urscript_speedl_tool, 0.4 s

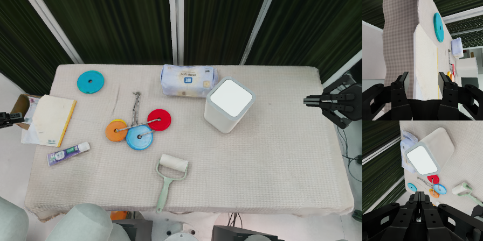R 331 504 264, -66 66 37, 6 54 -84, 1. L -650 833 359, 86 37 35, 42 -91 -6, 45. Camera 871, 0 92 39, 100 0 0

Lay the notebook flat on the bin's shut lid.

speedl(in_tool([0.000, 0.000, 0.000, 0.00, 0.00, 0.00]), a=5) # right
rq_move(254) # right
speedl(in_tool([0.003, -0.032, 0.063, 0.00, 0.00, 0.00]), a=5) # left
rq_move(119) # left
